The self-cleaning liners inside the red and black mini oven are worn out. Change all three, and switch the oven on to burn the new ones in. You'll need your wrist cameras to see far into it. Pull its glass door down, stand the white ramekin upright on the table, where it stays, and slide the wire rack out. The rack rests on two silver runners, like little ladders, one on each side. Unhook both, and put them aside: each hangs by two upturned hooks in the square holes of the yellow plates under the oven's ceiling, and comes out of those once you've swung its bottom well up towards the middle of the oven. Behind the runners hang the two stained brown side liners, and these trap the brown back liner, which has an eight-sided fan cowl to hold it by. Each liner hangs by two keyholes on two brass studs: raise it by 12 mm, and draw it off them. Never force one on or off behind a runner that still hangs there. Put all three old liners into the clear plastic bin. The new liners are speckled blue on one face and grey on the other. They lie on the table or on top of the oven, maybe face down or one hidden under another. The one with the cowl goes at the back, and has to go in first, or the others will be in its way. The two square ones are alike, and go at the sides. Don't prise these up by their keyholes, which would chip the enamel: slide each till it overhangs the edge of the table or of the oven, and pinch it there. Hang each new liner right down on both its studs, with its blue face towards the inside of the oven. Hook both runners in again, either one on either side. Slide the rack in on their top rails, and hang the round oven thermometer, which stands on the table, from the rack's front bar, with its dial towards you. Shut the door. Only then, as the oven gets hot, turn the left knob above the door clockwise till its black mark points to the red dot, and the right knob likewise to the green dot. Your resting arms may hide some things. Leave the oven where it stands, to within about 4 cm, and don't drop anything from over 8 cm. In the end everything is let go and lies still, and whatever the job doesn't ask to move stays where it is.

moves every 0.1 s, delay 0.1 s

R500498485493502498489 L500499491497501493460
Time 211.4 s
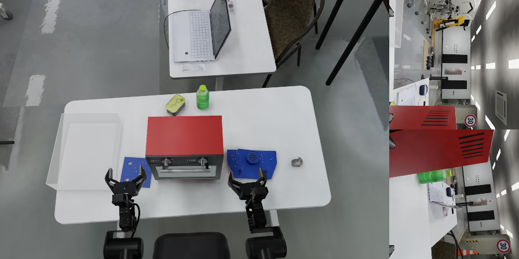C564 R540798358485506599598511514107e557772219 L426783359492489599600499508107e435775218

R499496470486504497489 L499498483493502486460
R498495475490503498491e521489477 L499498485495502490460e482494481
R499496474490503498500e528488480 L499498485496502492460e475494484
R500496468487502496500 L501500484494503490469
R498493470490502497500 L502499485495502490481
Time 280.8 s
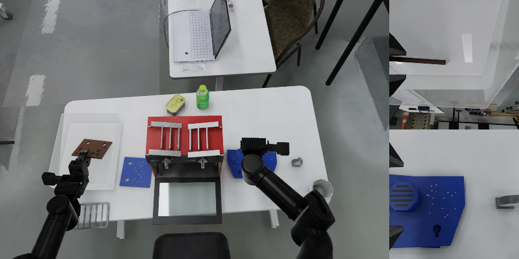C564 R555816375520596520495522403074e577748290 L375814377502549587500413549025e380748250

L498474461
L501471462499501501500
L504471462499502503500
L514478467501504507500
L521485471503506510500e491482478
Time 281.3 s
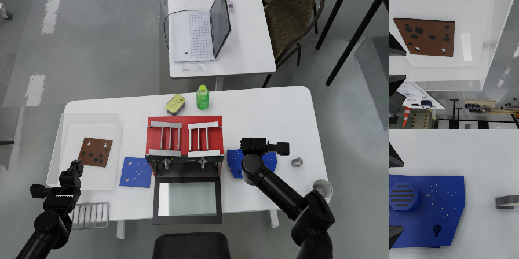C564 R555816375520596520495522403074e577748290 L377798361500548588505412548025e369736235

L519495478501504507500e497493484
L521498481502504508500
L528497481504506512500
L527500483503506509500
L527501482503506509500
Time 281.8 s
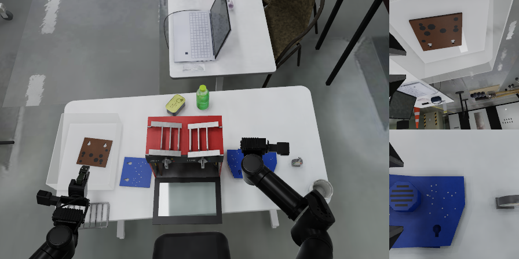C564 R555816375520596520495522403074e577748290 L387794353500543591523412541025e368732229

L529497482505507512500
L526501484503506509500
L525502483502505509500
L528498482504506512500
L525500485503505508500
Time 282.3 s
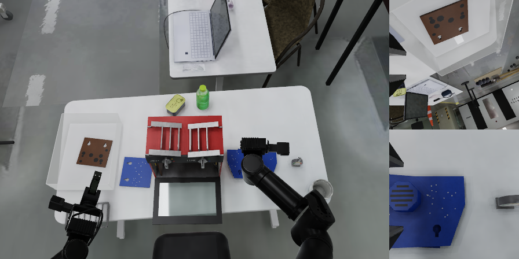C564 R555816375520596520495522403074e577748290 L401791346502534594547417529025e369734227

L525500486503505509500e507512492
L529497484505506513500
L523502486503504508500
L523505487502504508500
L529501488504505514500
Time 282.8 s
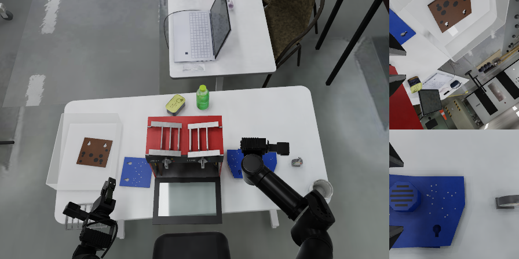C564 R555816375520596520495522403074e577748290 L414790341505528596564426518025e372740224

L521503491502503509500
L522506494503503509500
L528505494505504515500
L521507494502502509500
L521508498502502509500
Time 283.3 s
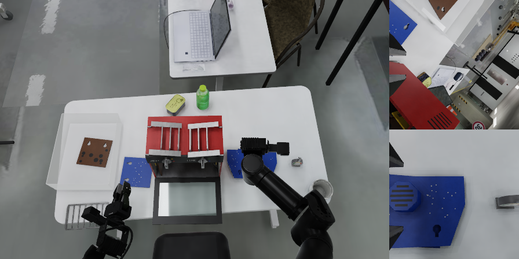C564 R555816375520596520495522403074e577748290 L426791337506523597579440510025e378748223

L528510499504503515500
L522509499502502510500
L521509500502501510500
L528511501504502516500
L522510500502501510500
